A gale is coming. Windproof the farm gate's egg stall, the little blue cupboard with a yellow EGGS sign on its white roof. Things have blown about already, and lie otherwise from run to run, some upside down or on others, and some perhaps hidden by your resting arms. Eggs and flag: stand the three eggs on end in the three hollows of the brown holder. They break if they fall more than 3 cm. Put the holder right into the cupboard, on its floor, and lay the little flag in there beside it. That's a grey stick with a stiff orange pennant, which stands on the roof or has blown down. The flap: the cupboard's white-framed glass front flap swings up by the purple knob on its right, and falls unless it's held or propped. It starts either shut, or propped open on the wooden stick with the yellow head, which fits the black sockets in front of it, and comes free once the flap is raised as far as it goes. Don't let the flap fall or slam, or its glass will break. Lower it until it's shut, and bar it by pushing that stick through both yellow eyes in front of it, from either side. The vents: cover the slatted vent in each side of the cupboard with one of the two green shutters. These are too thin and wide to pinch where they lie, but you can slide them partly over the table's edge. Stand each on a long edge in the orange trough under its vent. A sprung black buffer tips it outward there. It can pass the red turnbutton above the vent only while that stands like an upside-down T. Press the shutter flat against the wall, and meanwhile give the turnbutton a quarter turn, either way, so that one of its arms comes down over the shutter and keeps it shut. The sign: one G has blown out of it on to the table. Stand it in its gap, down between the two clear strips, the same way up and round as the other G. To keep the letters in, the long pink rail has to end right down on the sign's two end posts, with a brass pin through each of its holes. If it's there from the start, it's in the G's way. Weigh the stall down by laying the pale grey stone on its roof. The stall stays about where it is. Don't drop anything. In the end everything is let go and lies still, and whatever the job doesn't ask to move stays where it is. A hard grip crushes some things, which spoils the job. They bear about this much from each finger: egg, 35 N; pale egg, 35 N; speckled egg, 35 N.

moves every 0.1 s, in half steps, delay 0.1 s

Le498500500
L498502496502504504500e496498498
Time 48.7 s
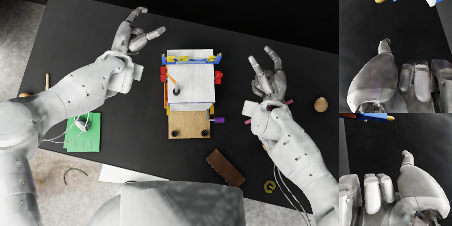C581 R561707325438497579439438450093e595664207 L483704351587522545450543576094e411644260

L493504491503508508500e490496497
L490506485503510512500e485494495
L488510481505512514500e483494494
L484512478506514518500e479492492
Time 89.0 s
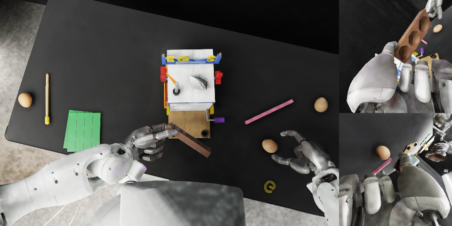C581 R588738256441579517454484413071e609652162 L498709267598486514511598518052e385659216

L480526486458502506490e487468533
L480522484460502506490e489468531
L478520486460498506490e489468527
L477516488464498506490e490470523
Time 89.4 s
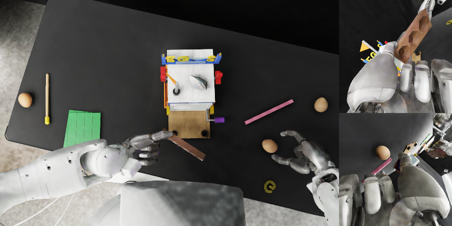C581 R588738256441579517454484413071e609652162 L494714263599495516507599485052e382653223

L477512488468498505490e492472517
L477508488470496505490e491474515
L481506490474496503490e493476513
L483504492478496502490e495482511
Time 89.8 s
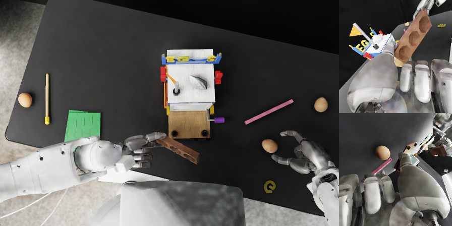C581 R588738256441579517454484413071e609652162 L489717260598503519505592462052e380647227

L485502493484498502490e495484507
L489502495488498501490e496490504
L496500498492498501490e498494502
Le500498502
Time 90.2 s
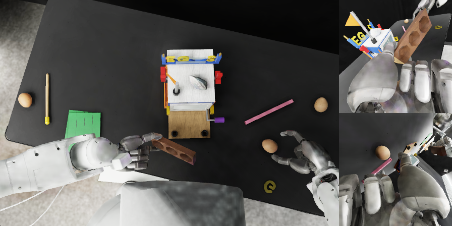C581 R588738256441579517454484413071e609652162 L486717259598506521505587452052e379644229

hold
hold
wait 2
L502502498e502502502
L506508497494498501490e505506506
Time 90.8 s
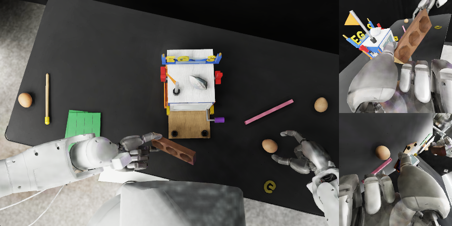C581 R588738256441579517454484413071e609652162 L486717259598507521505587451052e380644229

L510516497486494499490e511512511
L518524494478492500490e516516516
L523530492472490503490e522520522
L529532487468490503490e529522527
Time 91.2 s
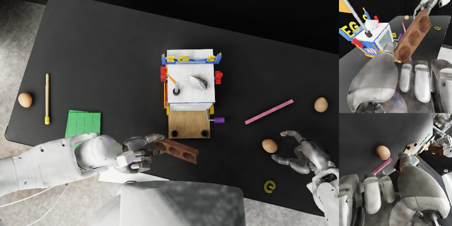C581 R588738256441579517454484413071e609652162 L489722258596511525507579440052e382646232

L532536483464492506490e534522533
L534538478461494508490e538520538
L536536474459494508490e544518542
L535536468459494512490e549514543
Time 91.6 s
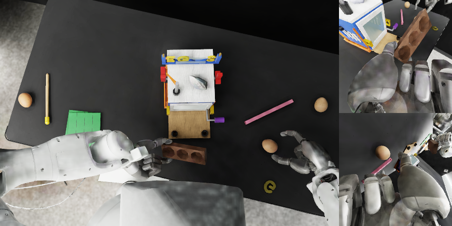C581 R588738256441579517454484413071e609652162 L495730253594523526508559419052e390651239

L533534468459498514490e551510547
L529530469459500516490e555504547
L525526469462500518490e555500547
L519524474466500520490e555494545
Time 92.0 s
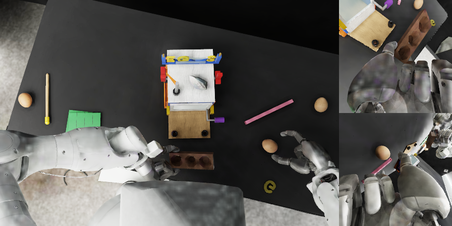C581 R588738256441579517454484413071e609652162 L502738246589542518505530405052e401652249

L514520480470500519490e555490543
L509514487472500519490e552486539
L505510491476500519490e548484535
L504508496482500518490e543482530
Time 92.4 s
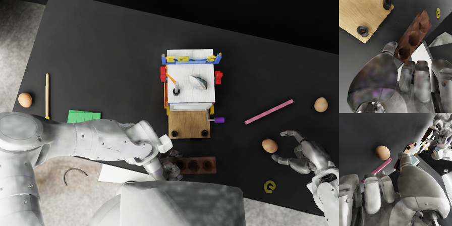C581 R588738256441579517454484413071e609652162 L504742242581558507503507400052e412650257

L502506500486500516490e539484524
L500502504487500513490e530484519
L500500504491500509490e522488514
Le513492507
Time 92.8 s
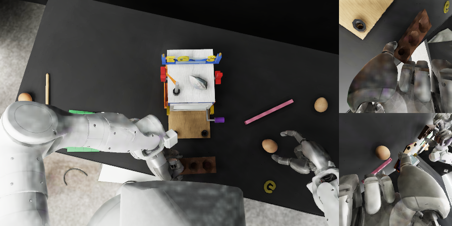C581 R588738256441579517454484413071e609652162 L504743242574567500504496400052e419647262

Le504496504
hold
hold
hold
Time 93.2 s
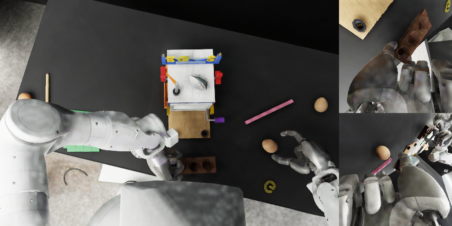C581 R588738256441579517454484413071e609652162 L504743242574568499503495400052e421646263

hold
L500504500
L500506500500498502490
L498506500
L498506500e521486512
L500506500e528482515
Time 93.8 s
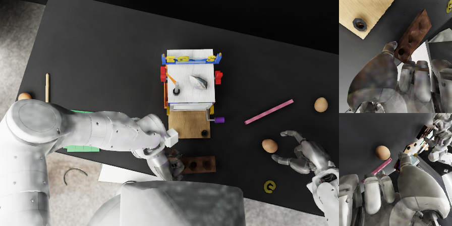C581 R588738256441579517454484413071e609652162 L504744242573568500505495400052e421646263

L504504504
L500506500
L498506498
L500506498
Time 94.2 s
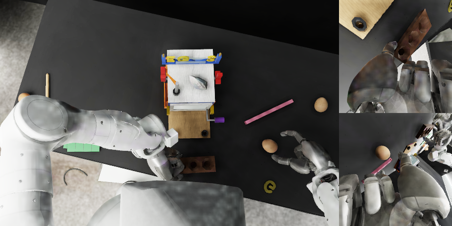C581 R588738256441579517454484413071e609652162 L504745242573568500504495400052e425645265

L500506500e517494506
L500506500e519492508
L502506502
L500506500
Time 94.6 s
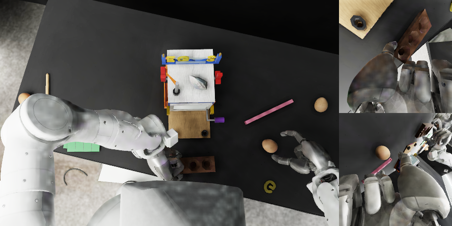C581 R588738256441579517454484413071e609652162 L504746242573568500505495400052e427644265

L500506500
L500508500
L500506498
L500504498
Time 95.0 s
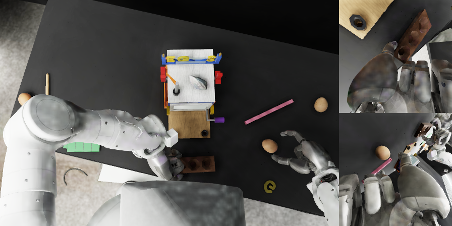C581 R588738256441579517454484413071e609652162 L504748242573568500505495400052e428645265

L500506500
L498506500
L498504498e510496503
L500504500e512496503
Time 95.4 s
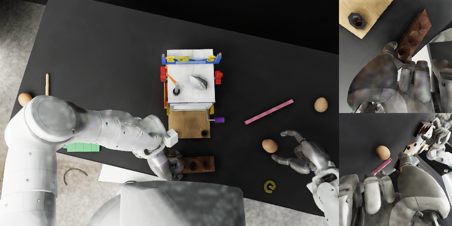C581 R588738256441579517454484413071e609652162 L504749242573568500504495400052e428646265

L502504502
L500504500
L500504498
L500506500
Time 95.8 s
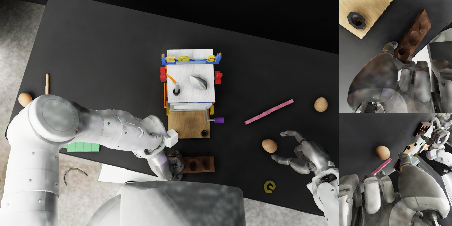C581 R588738256441579517454484413071e609652162 L504750242573568500505495400052e430645265

L500506500
L500500500
hold
L498500500
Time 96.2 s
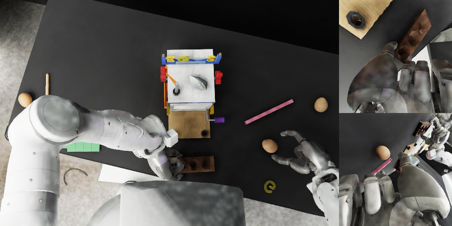C581 R588738256441579517454484413071e609652162 L504750242573568500505495400052e430646265

hold
L500498500500500500514
L500498500500500500511
L500496500500500500518
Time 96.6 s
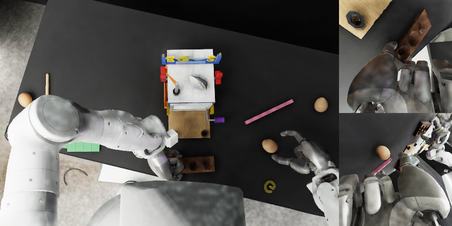C581 R588738256441579517454484413072e609652162 L504750242573568500504495400055e430645265

L498494502500500500513
L498476502500500500506
L500456500
L482430502
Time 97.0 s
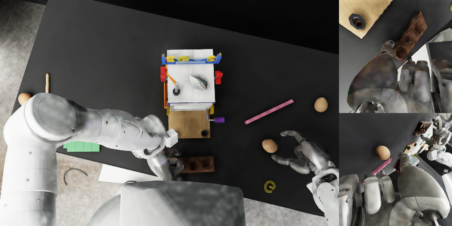C581 R588738256441579517454484413072e609652162 L504746242573568500504495400069e428642266

L462408502
L474446505
L494488505
hold
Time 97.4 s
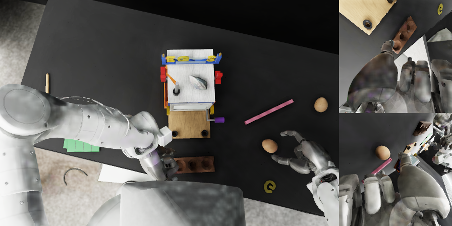C581 R588738256441579517454484413072e609652162 L499733243573568500505495400069e420633268

hold
L488502505502502502500e498494500
L454512525511508509500e488482501
L411520549520514516500e478466500
L374520569526518521500e468450499
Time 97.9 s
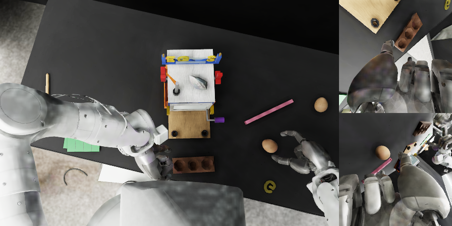C581 R588738256441579517454484413072e609652162 L492735246570571501500501400069e418630267

L348514582529520527500e461442494
L326506584529520531500e455438489
L319494583527520531500e454438483
L324484572525518532500e456444478
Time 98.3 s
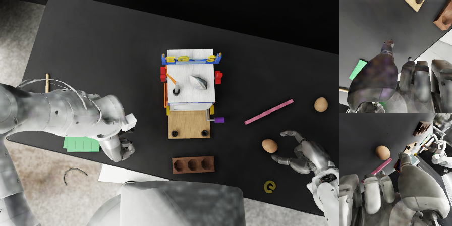C581 R588738256441579517454484413072e609652162 L457738263554584508481521404069e410618266

L339478557521516530500e457452476
L364476542515512527500e463462476
L398480526510508519500e472472481
L443486514505504510500e485484487
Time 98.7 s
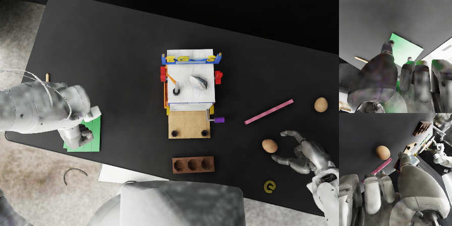C581 R588738256441579517454484413072e609652162 L424734274536592515465528411069e402608261

L482494504e493494495
hold
hold
hold
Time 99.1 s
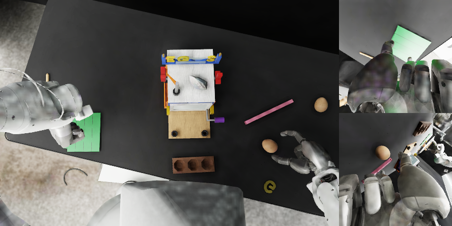C581 R588738256441579517454484413072e609652162 L419733275534593516464528411069e400607260

hold
L488504505502504504500e500502500
L457512514509512511500e496508498
L420520526516522520500e491514495
L391524537521532528500e487520495
L374522545524542534500e485522493
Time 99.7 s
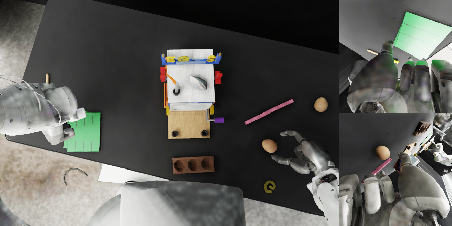C581 R588738256441579517454484413072e609652162 L406736280525595521448531420069e398609259

L368516548524548536500e485524491
L374506547522550536500e483524490
L388500544518552534500e483524488
L405496536515548531500e485522487
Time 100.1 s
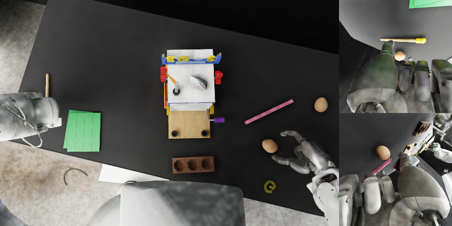C581 R588738256441579517454484413072e609652162 L379738292509594532416524452069e395614257

L426494526511542525500e487516489
L449494517506534518500e491512493
L473496509503520510500e495506494
L492500503502506504500e498504498
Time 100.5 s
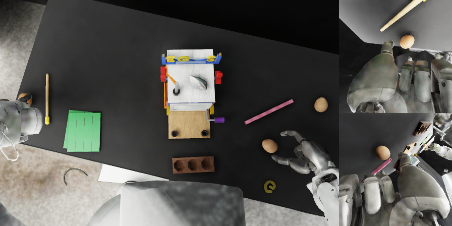C581 R588738256441579517454484413072e609652162 L364737297503593537403511480069e393617255

hold
hold
hold
hold
R496510500500510500487
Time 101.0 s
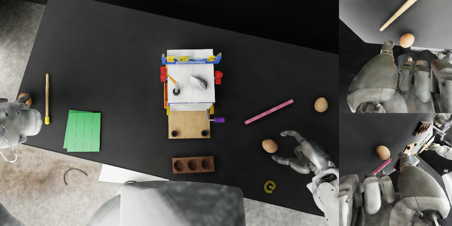C581 R588738256441579517454484413072e609652162 L364737297503593538402510481069e393617255

R490522503498520500487
R490518501498516502495
R492518501500516502500
R490524501500522500500
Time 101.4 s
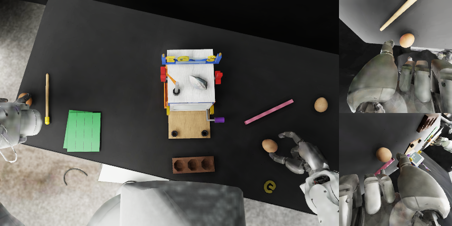C581 R587741257443579524444484419060e608654162 L364737297503593538402510481069e393617255

R490518499500516500500
R492518501500514502500
R490524503500520502500
R490518499498516500500
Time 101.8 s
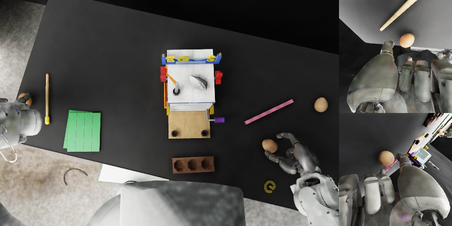C581 R585746257446578532433484427060e606657161 L364737297503593538402510481069e393617255

R490516499
R492520501
R494512503500500500466
R498502502500500500466
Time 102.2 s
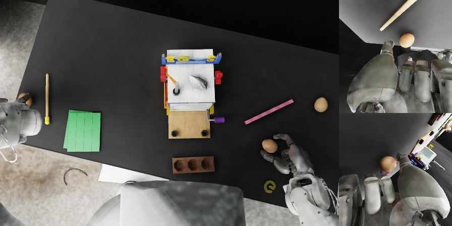C581 R583750257448579534430483431050e604660161 L364737297503593538402510481069e393617255

R500500500500500500490
R500500498500500500491
R500500498500500500491
R500476500
R500450500
R504422500
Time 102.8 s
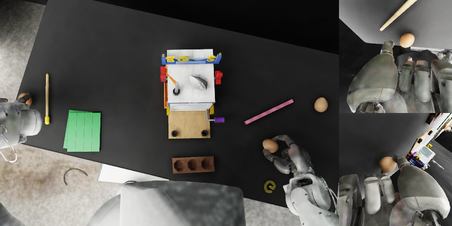C581 R583746258448578534430483431038e606657161 L364737297503593538402510481069e393617255

R504404500
R504400498
R502400498
R504400500
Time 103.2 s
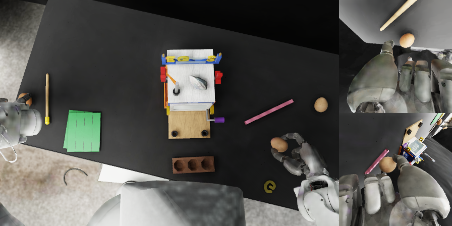C581 R583728258448578534430483431038e612641160 L364737297503593538402510481069e393617255

R504400500
R504398500
R504396500
R504396502
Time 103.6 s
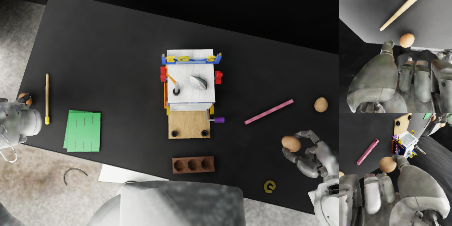C581 R583703258448578534430483431038e613614163 L364737297503593538402510481069e393617255

R502398500
R502442500e483468472
R502486500e498506482
hold
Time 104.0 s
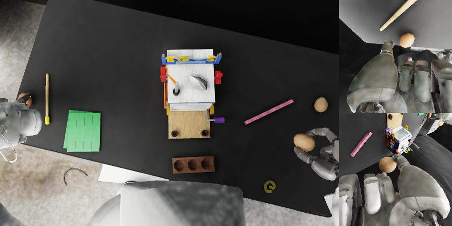C581 R584687258448579534430483431038e609600160 L364737297503593538402510481069e393617255

hold
hold
R500502500e502502500
R502504500498504504490e502506498
R506506501499510510490e504512496
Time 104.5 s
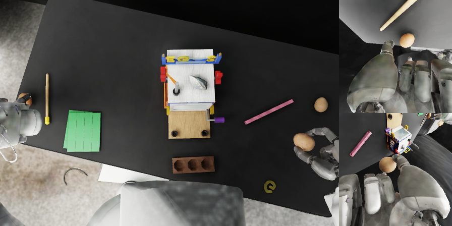C581 R584687258448578534430483431038e609601159 L364737297503593538402510481069e393617255

R510510503499516514490e505518493
R510514503498520518490e505524493
R510518503496524522490e507530491
R510522503495528527490e507534491
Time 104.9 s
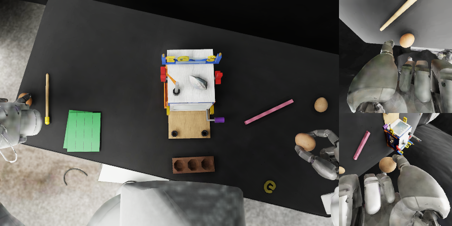C581 R586690258443572539424472441038e610606158 L364737297503593538402510481069e393617255

R508528503493530531490e507538493
R504534502492532535490e508544495
R498540502490534539490e508548497
R492546503488534541490e508552501
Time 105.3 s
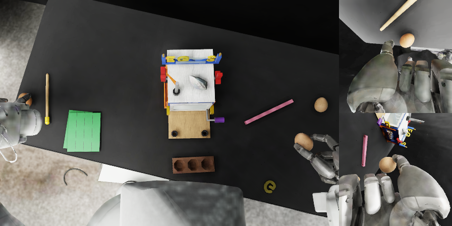C581 R587697258437560550422449463038e612614156 L364737297503593538402510481069e393617255

R482550502486534542490e507554505
R472554503482532544490e505556510
R460558502479530548490e504558516
R448558501477528549490e502558522
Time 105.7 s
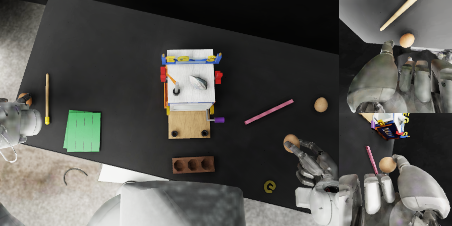C581 R582709258433545560438422490038e613626158 L364737297503593538402510481070e393617255

R436558503475526549490e501556528
R426558502473524549490e500556536
R415556499469520547490e498552542
R405550496464516546490e497548549
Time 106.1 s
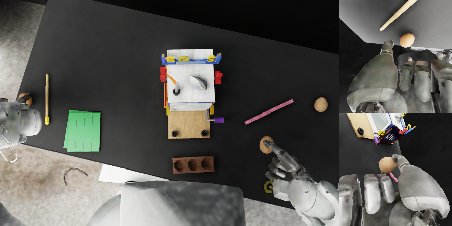C581 R568722258431533565472406518038e613638165 L364737297503593538402510481070e393617255

R401540496464512544490e494544555
R398536490462510542490e492538559
R398532486460508538490e490532563
R402524484459504534490e487526566
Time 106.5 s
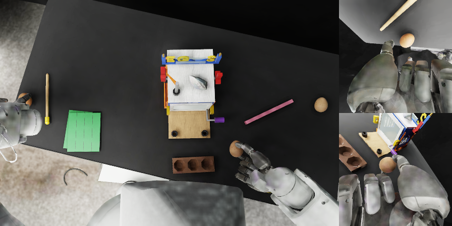C581 R546731255428528563507412547038e612647176 L364737297503593538402510481070e393617255

R405518479459502530490e485520568
R411516475458500526490e483514570
R423512474460500522490e481506570
R433508475460500518490e481498568
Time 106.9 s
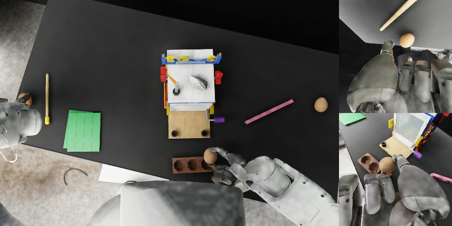C581 R526736250422530555526435572038e608651191 L364737297503593538402510481070e393617255

R445504475459498514490e479494567
R455504476463498510490e478488565
R466504479464500506490e476484563
R476502482466502501490e476480557
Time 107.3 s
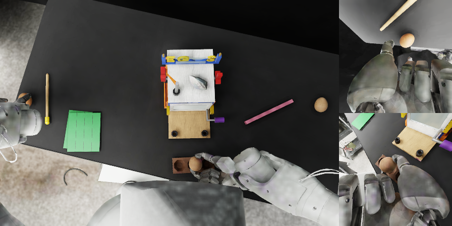C581 R515737244419538545531463587038e604649205 L364737297503593538402510481070e393617255

R485502487470502499490e477476553
R491500493472502497490e477474549
R498500496474504497490e476474545
R502500498478506496490e478474538
